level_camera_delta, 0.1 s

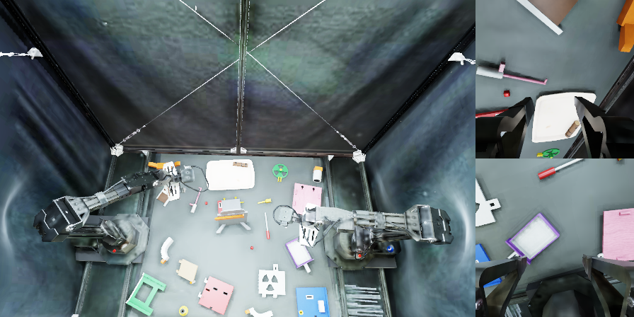R 277 1091 228, 0 100 -1, 29 1 96, 65. L -213 1139 441, 36 89 28, -22 -21 95, 44. Camera 1254, 2 90 44, 100 -2 0

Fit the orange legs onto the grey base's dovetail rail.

R503494503500500498500 L482516555489503522499
